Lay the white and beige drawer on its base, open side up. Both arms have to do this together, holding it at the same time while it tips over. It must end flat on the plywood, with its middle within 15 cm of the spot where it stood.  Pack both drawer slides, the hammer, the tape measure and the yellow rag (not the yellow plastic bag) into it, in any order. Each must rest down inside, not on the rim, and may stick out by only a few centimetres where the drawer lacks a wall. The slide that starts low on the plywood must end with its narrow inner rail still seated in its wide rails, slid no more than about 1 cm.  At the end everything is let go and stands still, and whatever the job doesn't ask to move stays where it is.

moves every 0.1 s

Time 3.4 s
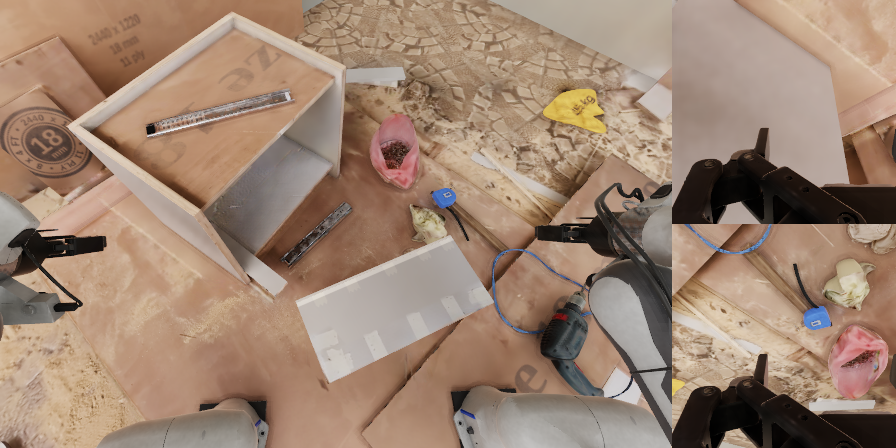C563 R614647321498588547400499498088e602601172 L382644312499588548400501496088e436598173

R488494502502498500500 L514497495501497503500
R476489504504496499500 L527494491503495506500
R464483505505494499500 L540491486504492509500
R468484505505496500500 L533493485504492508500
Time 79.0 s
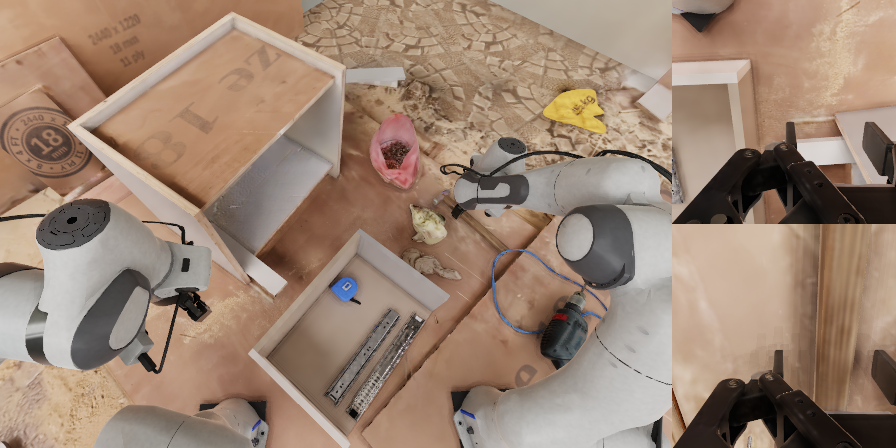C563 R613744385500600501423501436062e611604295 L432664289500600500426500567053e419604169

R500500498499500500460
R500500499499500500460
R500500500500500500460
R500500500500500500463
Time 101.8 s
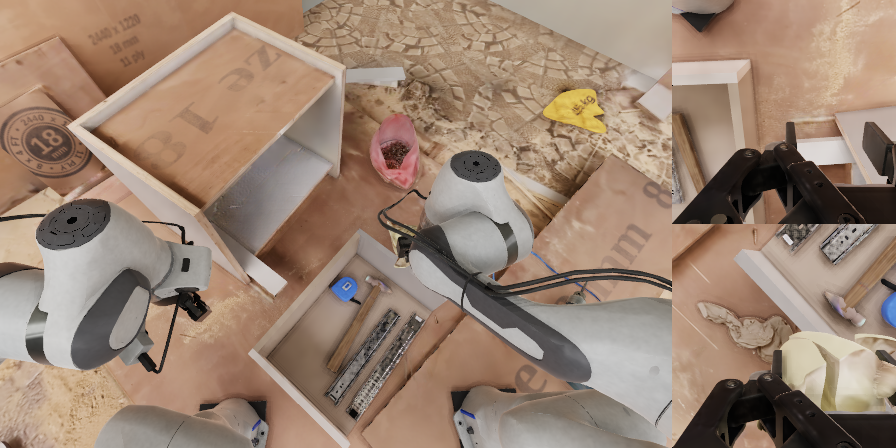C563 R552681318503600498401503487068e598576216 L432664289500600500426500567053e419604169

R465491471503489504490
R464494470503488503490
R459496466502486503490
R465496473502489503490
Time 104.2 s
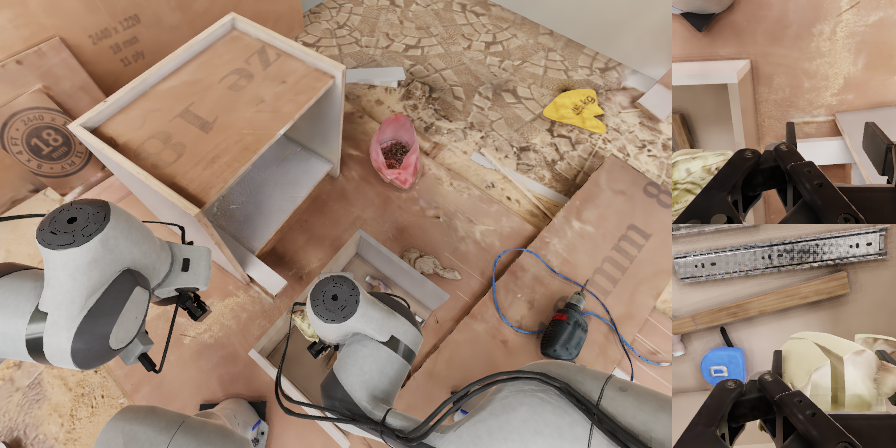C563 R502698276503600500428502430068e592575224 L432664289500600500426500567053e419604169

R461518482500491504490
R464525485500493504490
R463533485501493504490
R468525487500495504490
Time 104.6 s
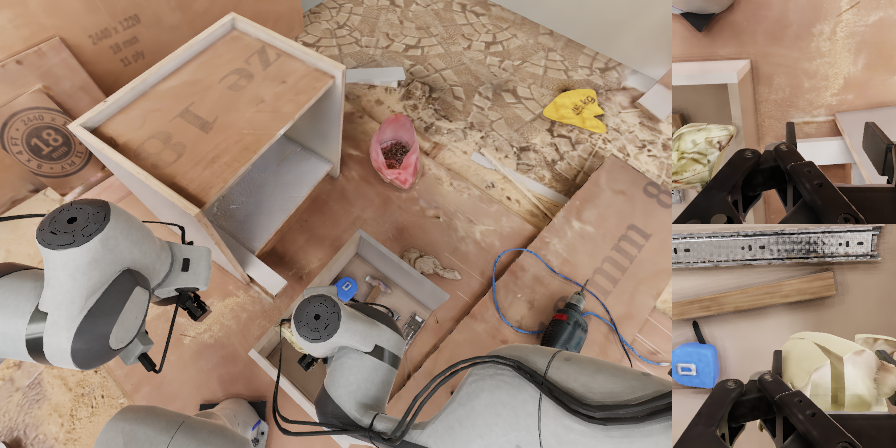C563 R497706272503600501434503425068e587576232 L432664289500600500426500567053e419604169

R471529490499496504490
R476532494499498504490
R478536497500499504490
R480531496500499504490
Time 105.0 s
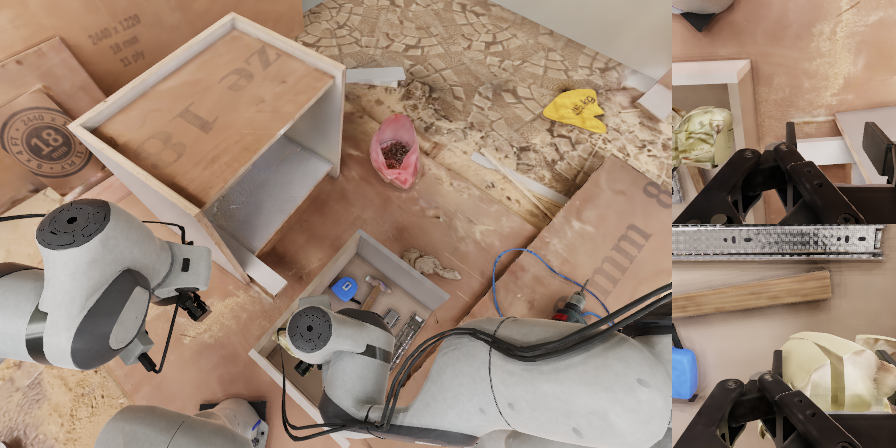C563 R495716270504600501436503423068e581578243 L432664289500600500426500567053e419604169

R481528497499500504490
R483524498499500504490
R483520499500500504490
R482517499500500504490
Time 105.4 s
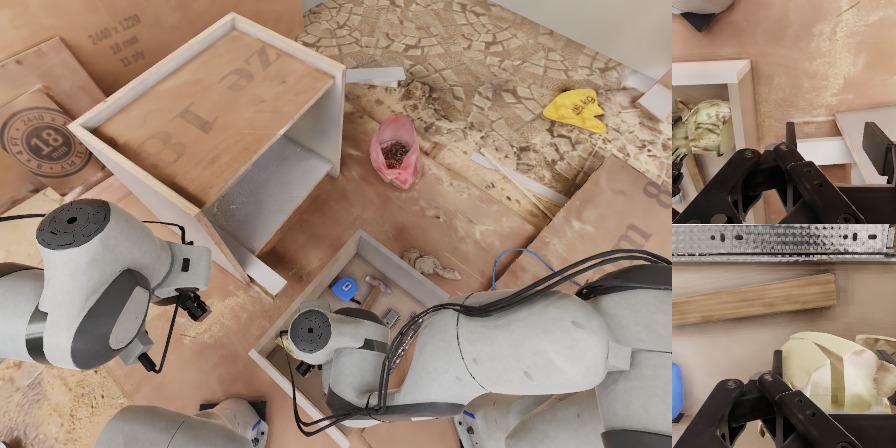C563 R495725270504600500436502423068e577581252 L432664289500600500426500567053e419604169

R482513498500500504490
R482509497500500504490
R482507497501500504490
R482505498501500504490
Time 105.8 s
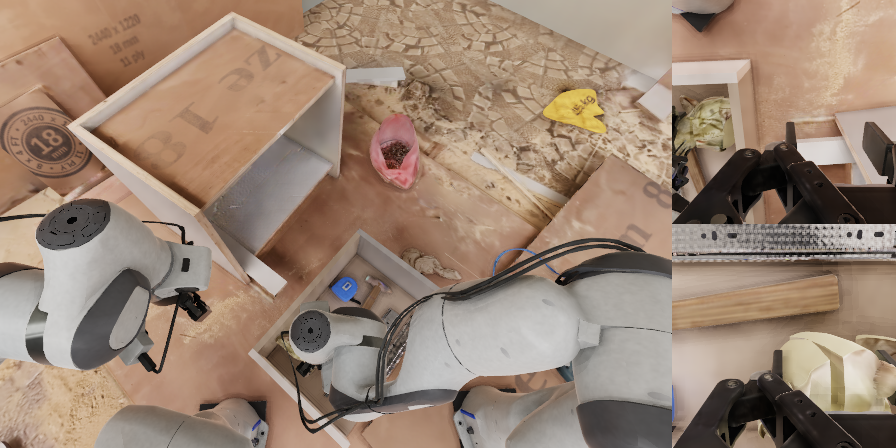C563 R495730270504600499436502423068e575583256 L432664289500600500426500567053e419604169

R482505498501500504490
R483505498501499505490
R483503498501499505490
R484500498501500504490
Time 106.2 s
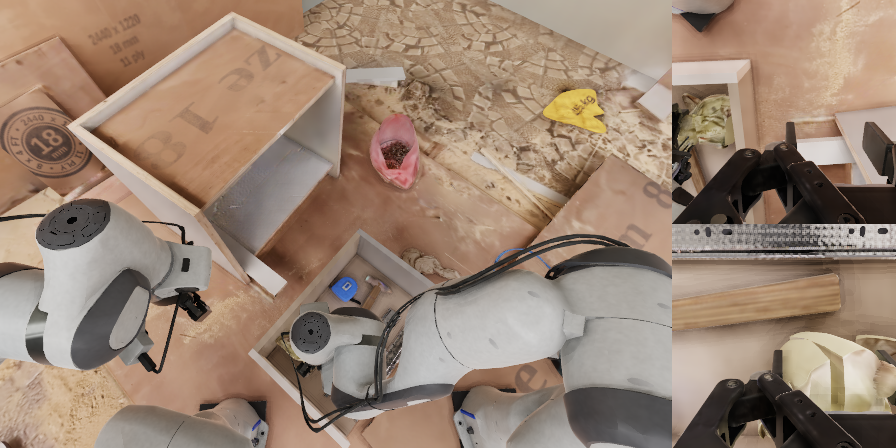C563 R494732270503600499436502423068e573584258 L432664289500600500426500567053e419604169

R484498498501500504490
R484496499501500504490
R484495499501499504490
R484495499502499504490
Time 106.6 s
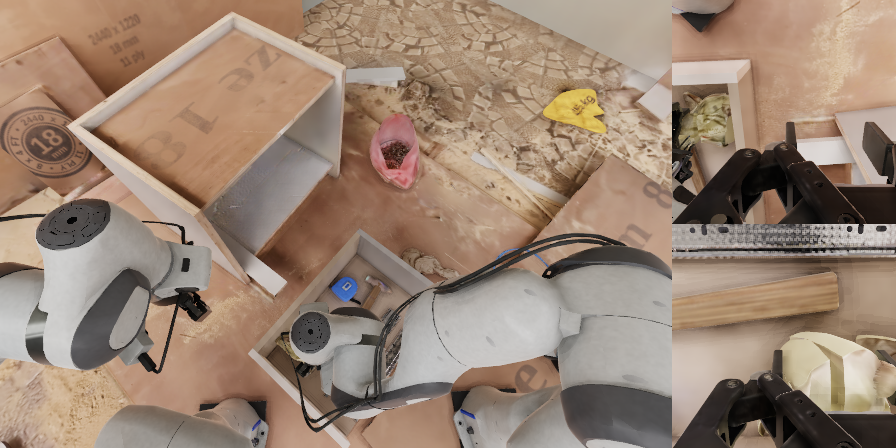C563 R493732270502600499436501423068e573584259 L432664289500600500426500567053e419604169

R486496499501499503490
R490497499
R495498500
hold
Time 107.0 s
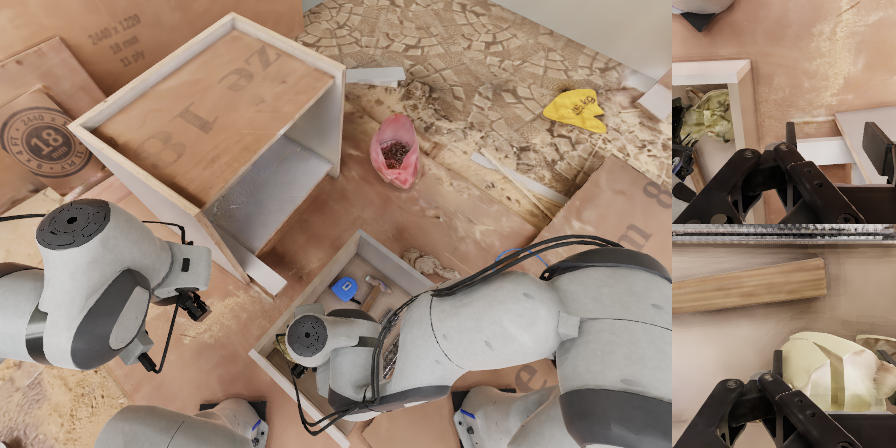C563 R490731270500600500436500423068e572585258 L432664289500600500426500567053e419604169

hold
hold
hold
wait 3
R501500500500500500520
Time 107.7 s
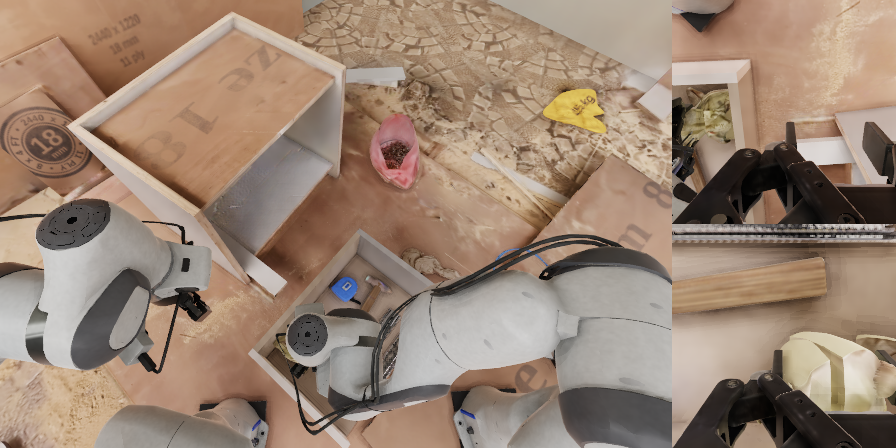C563 R490731270500600500436500423068e572585258 L432664289500600500426500567053e419604169

R501500500500500500520
R501500500500500500520
R501500500500500500513
hold
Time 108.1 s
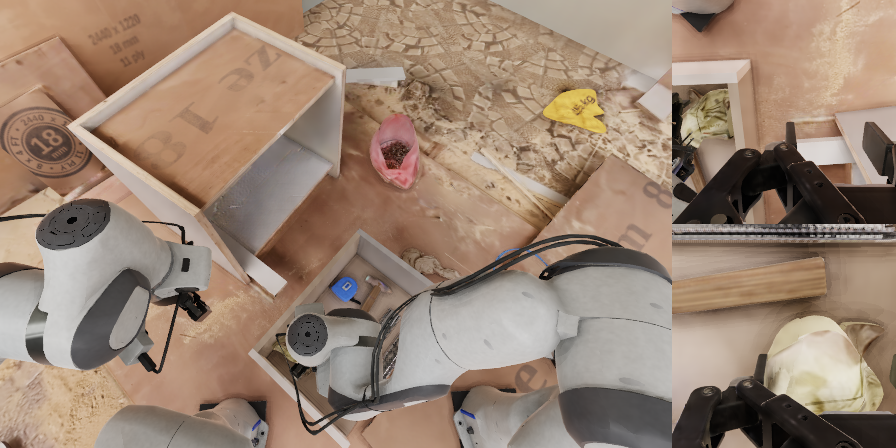C563 R490731270500600500436500423088e572585258 L432664289500600500426500567053e419604169

hold
hold
hold
hold
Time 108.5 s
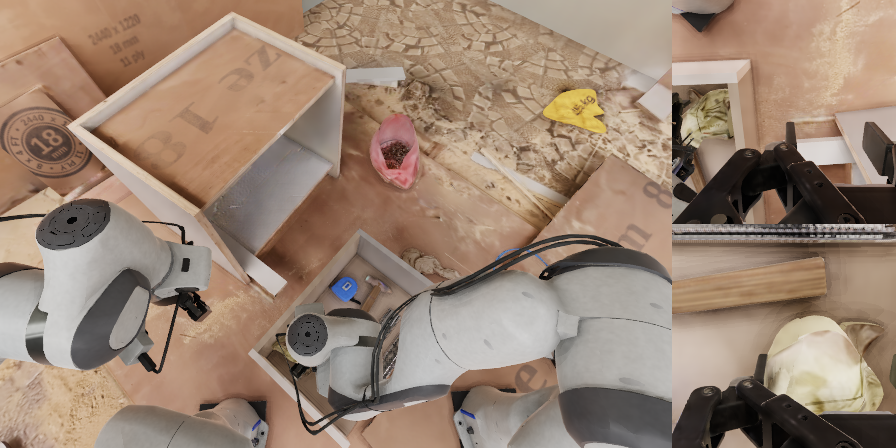C563 R490731270500600500436500423088e572584258 L432664289500600500426500567053e419604169

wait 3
R501478500
R501456500
R502435500
R505421501
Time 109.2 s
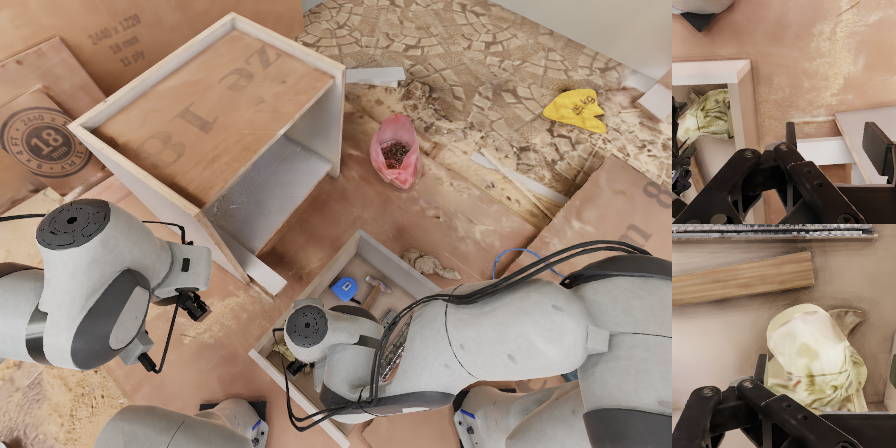C563 R488722270498600497435496424088e577581252 L432664289500600500426500567053e419604169

R510416500504499498500
R513416499504498498500
R517418498503498498500
R519419497502498498500
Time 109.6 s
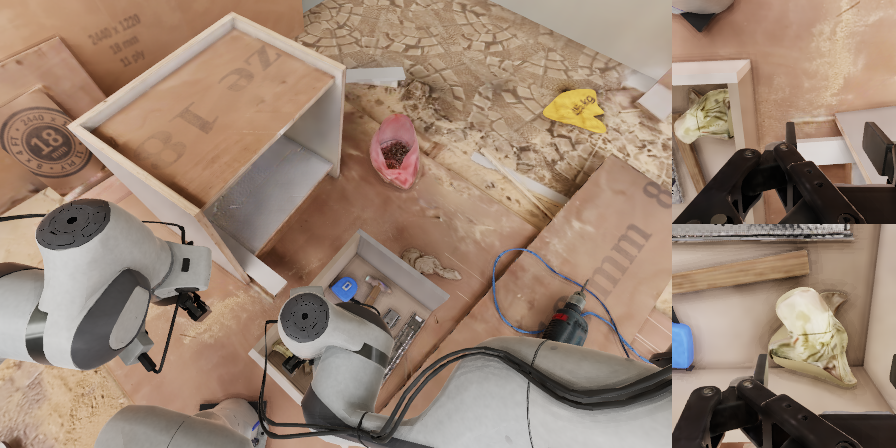C563 R489700271499600500435499424088e586576232 L432664289500600500426500567053e419604169

R520420496
R520420495
R516442493
R511465492
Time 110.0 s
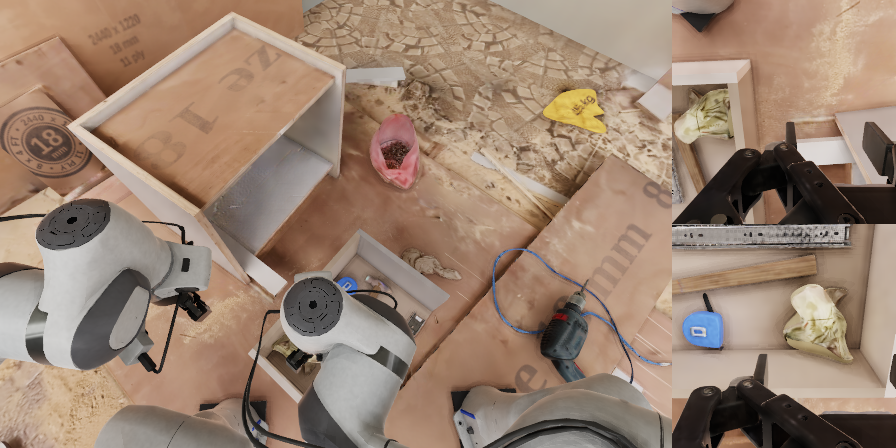C563 R494679272499600502435501424088e595576217 L432664289500600500426500567053e419604169

R507485490
R504496490497499499500
R503499491497499499500
R503499491497499499500
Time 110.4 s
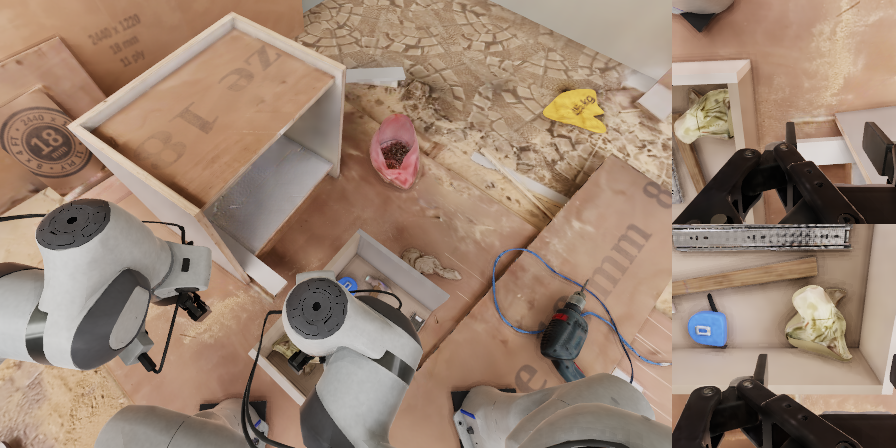C563 R495677271499600502435501424088e596576215 L432664289500600500426500567053e419604169

R502498492
R501498495
R500498497
R500498499
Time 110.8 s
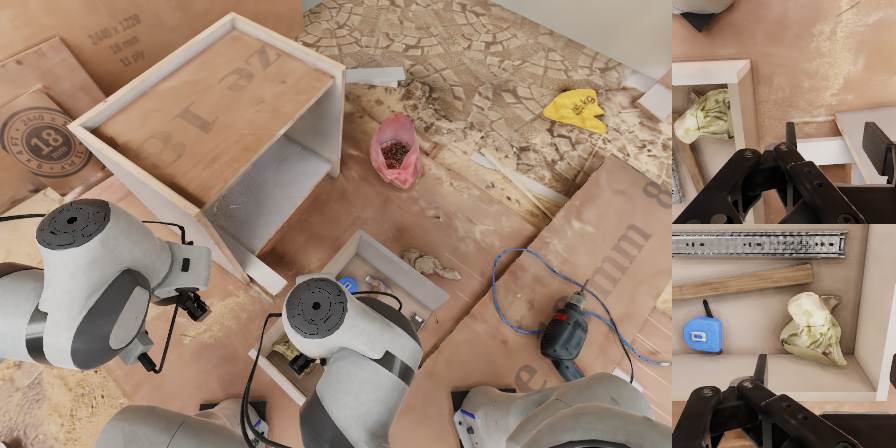C563 R495677270500600500436500423088e596576215 L432664289500600500426500567053e419604169

R500498500
R500498501
R500498501
hold
hold
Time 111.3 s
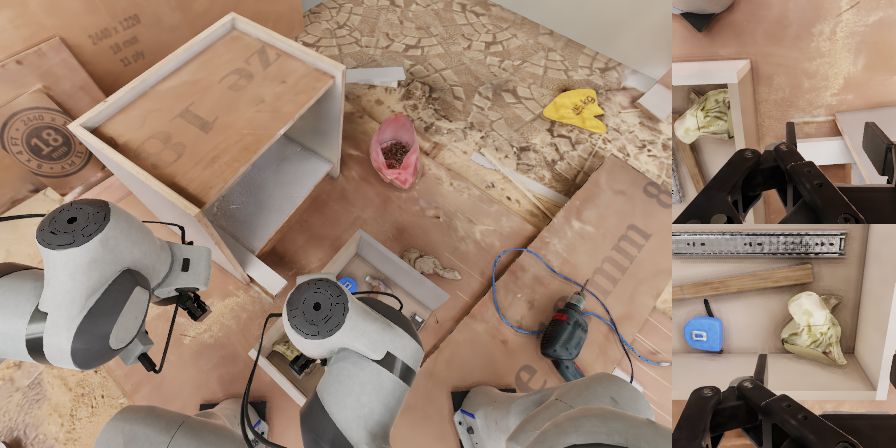C563 R495677270500600501436500423088e597577214 L432664289500600500426500567053e419604169

hold
hold
hold
hold
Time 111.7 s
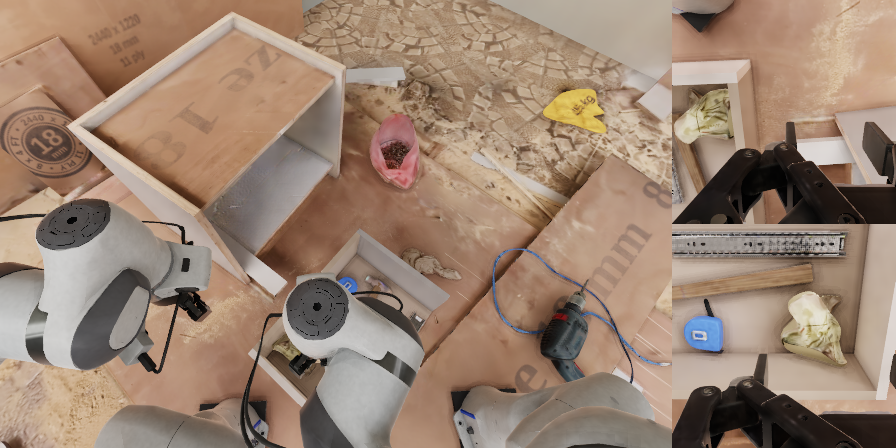C563 R495677270500600501436500423088e597577214 L432664289500600500426500567053e419604169

hold
hold
hold
hold
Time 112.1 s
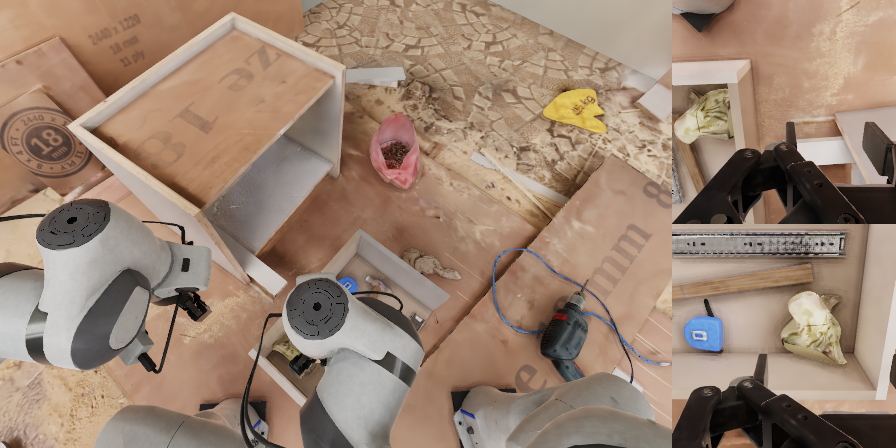C563 R495677270500600501436500423088e597577214 L432664289500600500426500567053e419604169

hold
hold
hold
hold
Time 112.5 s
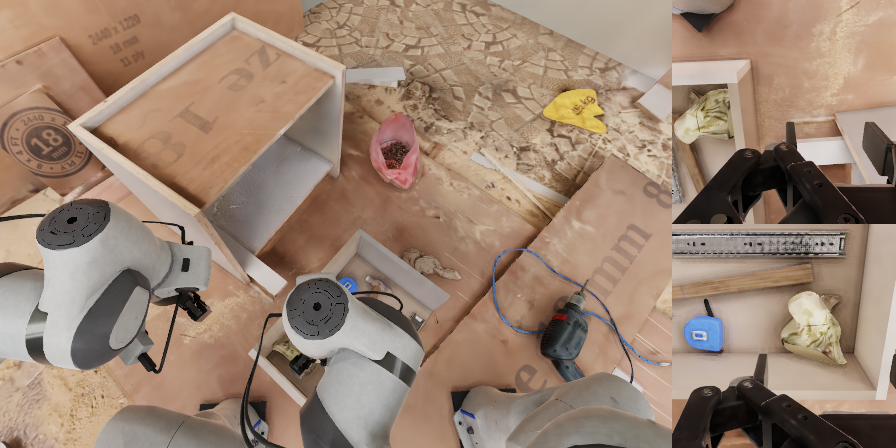C563 R495677270500600501436500423088e597577214 L432664289500600500426500567053e419604169

done
